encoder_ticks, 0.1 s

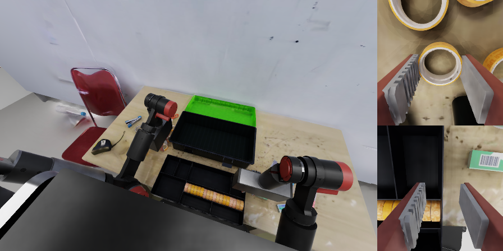R joints 116 -117 -106 -107 -25 130 8, 318 -131 83, 14 0 -99, 0 -100 0, 29. L joints -106 -115 108 -101 22 123 -98, 434 259 20, 0 0 -100, 100 -9 0, 33. Torso joints 425. Base. Head 18 52. Camera 106 18 660, 59 20 -78, 30 -95 -1
3367,721,838,829,1759,3530,2140,29,846,738,3273,894,2293,3446,938,33,425,0,0,2048,2253,2640

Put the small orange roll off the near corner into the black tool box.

3367,722,838,829,1759,3530,2140,28,839,737,3272,890,2294,3461,938,0,425,0,0,2048,2253,2638
